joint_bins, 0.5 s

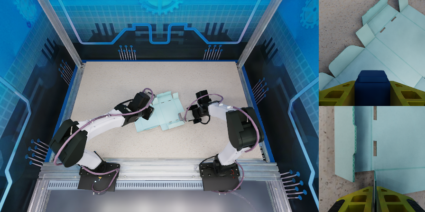R joints 12 96 46 -21 -25 -95, 298 -159 27, 18 48 -86, 89 30 36, 3. L joints -38 86 52 -16 -9 -9, 307 65 123, 58 -30 -76, -48 -88 -2, 31. Camera -153 0 954, 49 0 -87, 0 -100 0

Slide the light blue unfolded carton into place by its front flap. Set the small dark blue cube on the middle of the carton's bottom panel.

164 99 95 141 139 155 0 120 160 141 148 156 161 58
